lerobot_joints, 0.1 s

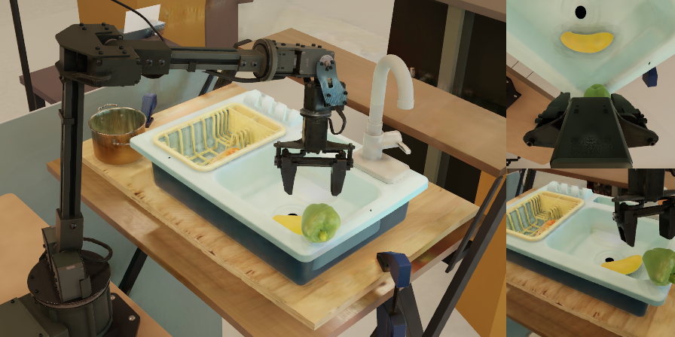R joints -16 8 3 -13 86 -64, 291 -122 141, -18 -18 -97, 75 -66 -2, 52. Camera -275 -656 665, 55 63 -54, 76 -65 1
{"j1.pos": -16.0, "j2.pos": 7.9, "j3.pos": 2.8, "j4.pos": -12.7, "j5.pos": 85.7, "j6.pos": -63.6, "grip.pos": 93}

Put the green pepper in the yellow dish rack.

{"j1.pos": -20.4, "j2.pos": 6.5, "j3.pos": 2.2, "j4.pos": -8.5, "j5.pos": 85.1, "j6.pos": -69.4, "grip.pos": 99}
